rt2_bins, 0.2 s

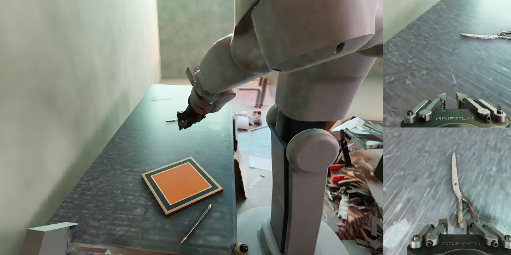R 291 -338 45, 55 17 -82, 29 -96 0, 25. L 386 -32 118, 29 -57 -77, -89 -46 0, 18. Camera 367 689 531, -2 -87 -50, -100 2 0

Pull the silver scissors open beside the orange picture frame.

0 128 123 122 128 128 129 192 128 129 128 128 128 128 212
